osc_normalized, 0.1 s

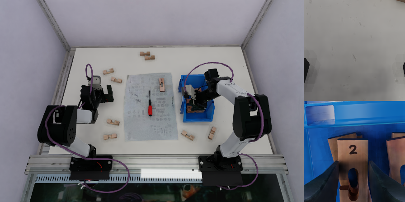R 283 -196 47, 1 62 -79, 100 -3 -1, 28. L 379 286 47, 92 -6 -38, -5 -100 4, 87. Camera -173 1 948, 48 2 -88, 1 -100 -2

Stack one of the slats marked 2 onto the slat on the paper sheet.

[0.007, 0.004, 0.074, 0.004, -0.030, 0.000, 0.99, 0.000, 0.000, 0.000, 0.000, 0.000, 0.000, -0.99]
